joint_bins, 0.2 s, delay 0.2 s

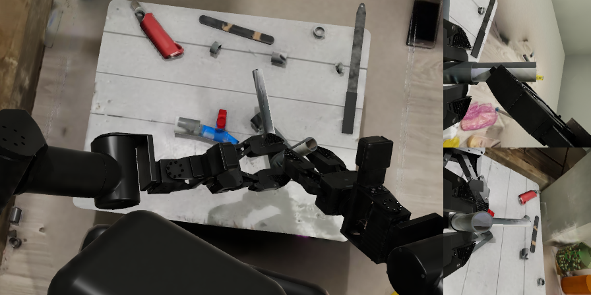R joints 1 -48 36 -108 -63 27 -5, 354 -110 221, 47 57 -68, 41 -82 -41, 25. L joints -40 23 -110 -64 51 -28 6, 344 -88 170, 42 -81 -41, -88 -48 4, 30. Camera 148 -17 1330, 16 4 -99, 27 -96 0

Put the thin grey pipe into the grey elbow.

128 130 129 131 130 127 129 0 128 128 128 129 128 128 127 1
